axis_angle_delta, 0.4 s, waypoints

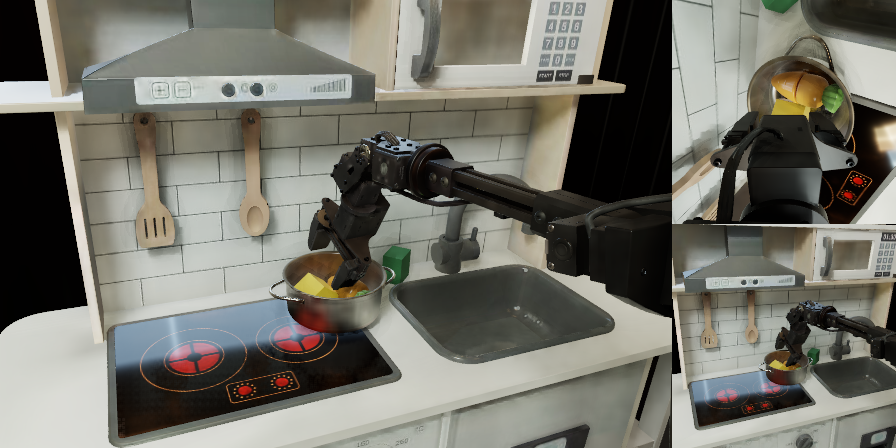R 419 51 134, 43 10 -90, -89 -12 -44, 51. Camera -100 289 416, 84 -39 -38, -41 -91 3

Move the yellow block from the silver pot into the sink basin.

position: 1.1 1.0 -2.0; rotation: -0.09 0.99 -0.06 18.0
